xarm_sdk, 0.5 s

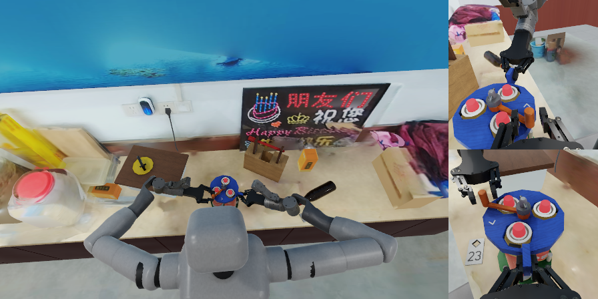R 343 -96 187, 43 79 -43, 88 -48 0, 10. L 339 44 208, -18 -97 -17, -98 19 0, 31. Camera -85 -13 1249, 55 -1 -83, -5 -100 -2
right.set_servo_cartesian([343.1, -96.0, 187.2, 179.6, -64.3, 62.0])
right.set_gripper_position(117)
left.set_servo_cartesian([338.6, 43.9, 207.5, -178.8, -80.3, -102.0])
left.set_gripper_position(365)

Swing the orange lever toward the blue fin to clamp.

right.set_gripper_position(0)
left.set_servo_cartesian([336.8, 41.1, 207.5, -179.8, -79.9, -101.5])
left.set_gripper_position(0)
